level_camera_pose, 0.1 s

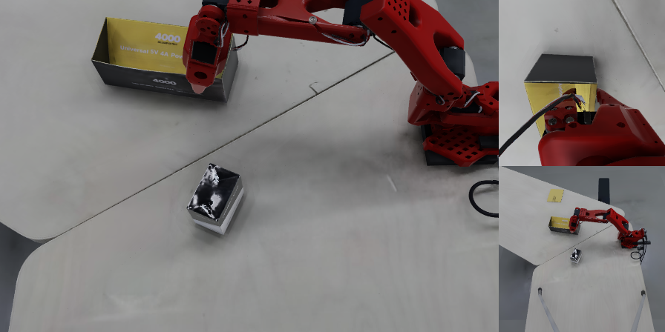R -86 488 328, -25 97 4, -17 0 -99, 20. Camera 527, -5 92 38, 100 5 0
R479622332475597504483500401020

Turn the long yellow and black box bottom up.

R480615331467594506483500401041
